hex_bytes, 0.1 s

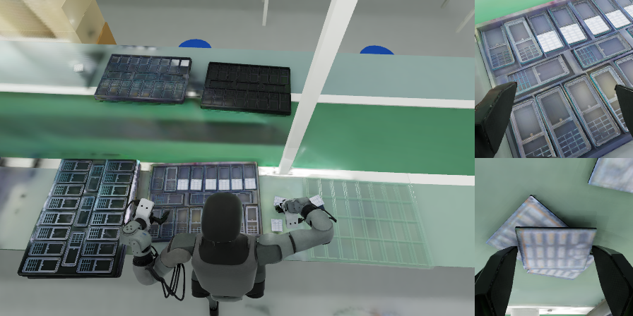R 229 1150 403, -7 96 29, -99 -3 -14, 58. L -293 999 343, 34 59 74, 91 0 -41, 82. Camera 1167, 1 87 50, 100 -2 0

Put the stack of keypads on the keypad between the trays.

8008008007F5801805811800800800800800800000
